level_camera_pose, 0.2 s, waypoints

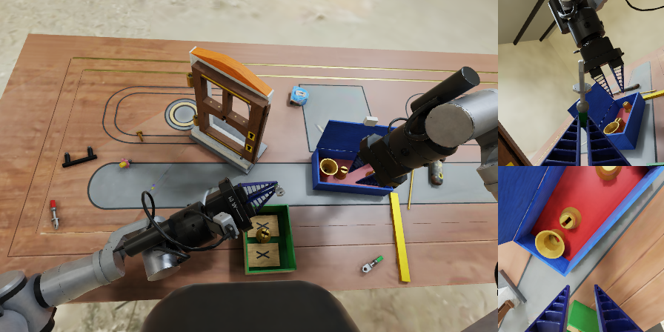R 320 591 270, -14 98 11, 55 17 -81, 29. L 104 535 212, 88 -28 38, 48 54 -69, 8. Camera 723, 8 90 43, 100 -9 0
R580648317486598511555517419029 L526634303588472538548554431008

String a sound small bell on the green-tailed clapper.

R586652320499599514554512417035 L526634303588472538548554431000
